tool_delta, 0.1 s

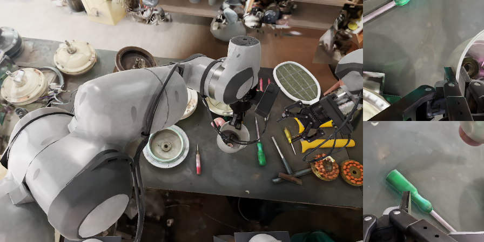R 399 701 291, -68 69 -25, -58 -29 76, 84. L 231 700 311, 19 95 -26, -53 -13 -84, 7. Camera 859, 2 91 42, 100 -3 0

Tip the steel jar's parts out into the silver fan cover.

R500500500500500500499 L502500496500500500493
